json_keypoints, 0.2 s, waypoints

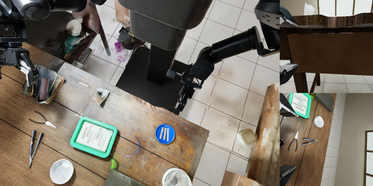R 358 -326 214, 77 23 -59, 28 -96 -1, 107. L 127 200 -75, 96 -3 -26, -26 1 -97, 87. Camera 340 100 691, -27 -13 -96, -43 90 0
{"right": {"points": [265.5, -353.6, 285.0, 340.2, -265.3, 214.1, 375.8, -386.8, 213.4]}, "left": {"points": [11.3, 203.4, -43.6, 113.1, 200.8, -126.5, 141.0, 200.1, -23.3]}}

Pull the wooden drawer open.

{"left": {"points": [20.8, 201.8, -51.9, 122.6, 199.0, -134.6, 150.5, 198.3, -32.1]}}
